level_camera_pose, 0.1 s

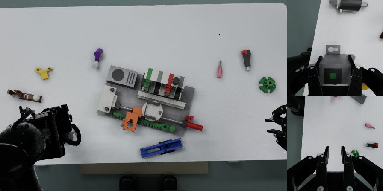R 389 1059 130, -26 94 21, -16 -26 95, 31. L -286 1137 99, -25 97 -6, -24 0 97, 55. Camera 1243, 0 98 21, 100 0 0
R597765282474594521484474595031 L428784275475597494476500597055

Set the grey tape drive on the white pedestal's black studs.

L432782278475597498492500600015
